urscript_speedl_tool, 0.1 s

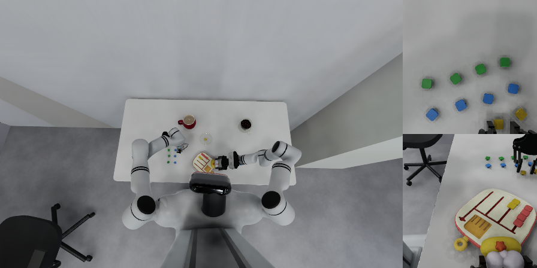R 103 1239 192, -70 71 0, 1 0 100, 52. L -139 1240 293, 0 100 1, 27 -1 96, 26. Camera 1264, 0 95 30, 100 0 0

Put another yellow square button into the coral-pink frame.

speedl(in_tool([0.000, 0.000, 0.000, 0.00, 0.00, 0.00]), a=5) # right
rq_move(64) # right
speedl(in_tool([0.004, 0.004, 0.031, 0.00, 0.00, 0.00]), a=5) # left
rq_move(146) # left
